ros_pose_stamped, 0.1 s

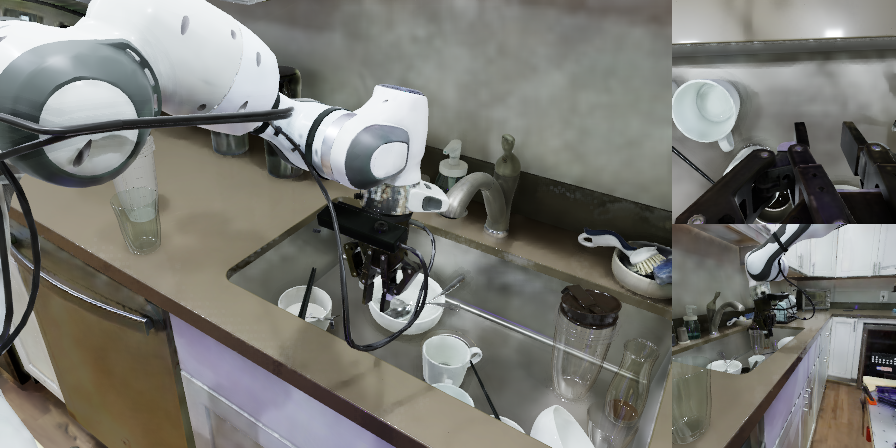R 556 -111 40, -16 -3 -99, 2 100 -3, 30. Camera -41 -471 623, 68 50 -53, 60 -80 0
pose: {position: {x: 0.5556, y: -0.1113, z: 0.0398}, orientation: {x: -0.010, y: -0.996, z: 0.016, w: 0.082}}
gripper: {position: 0.0304}

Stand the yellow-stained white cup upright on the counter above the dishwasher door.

pose: {position: {x: 0.5718, y: -0.1535, z: 0.0158}, orientation: {x: 0.003, y: -0.995, z: 0.019, w: 0.094}}
gripper: {position: 0.0303}
